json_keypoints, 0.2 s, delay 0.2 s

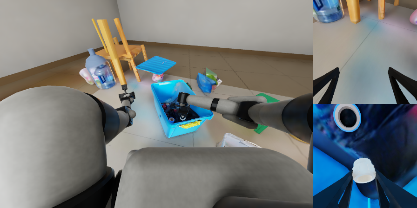R 490 -151 173, -4 -13 -99, 89 -45 2, 39. L 718 346 206, 85 24 -47, 27 -96 0, 89. Base. Camera 63 59 751, 70 1 -71, 1 -100 -1
{"right": {"points": [494.6, -135.5, 292.3, 463.2, -137.5, 172.7, 516.1, -164.2, 174.0]}, "left": {"points": [616.3, 316.8, 261.6, 733.4, 293.3, 205.7, 703.4, 398.4, 205.6]}, "base": [0.0, 0.0, 0.000]}

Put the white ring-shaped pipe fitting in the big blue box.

{"right": {"points": [494.9, -125.6, 269.5, 480.0, -137.7, 150.6, 497.9, -146.5, 151.0]}, "left": {"points": [616.4, 316.8, 261.9, 733.5, 293.3, 206.0, 703.5, 398.4, 205.9]}}
